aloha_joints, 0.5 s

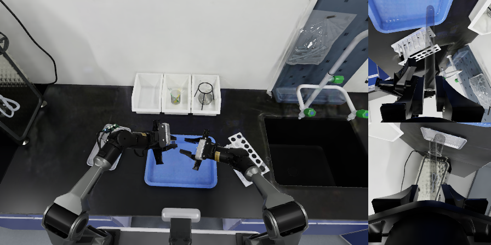R joints 18 90 -53 -82 -49 43, 328 -18 255, 36 89 -27, -91 27 -30, 36. L joints -22 87 -77 -45 53 86, 320 30 295, 31 -73 -61, 94 13 32, 15. Camera -88 -5 1052, 55 0 -83, 2 -100 2
[-0.391, 1.512, -1.348, -0.787, 0.921, 1.495, 0.17, 0.317, 1.572, -0.934, -1.430, -0.858, 0.753, 0.42]

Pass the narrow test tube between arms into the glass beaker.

[-0.244, 1.551, -1.399, -0.725, 0.941, 1.445, 0.00, 0.244, 1.480, -0.770, -1.341, -0.853, 0.652, 0.42]
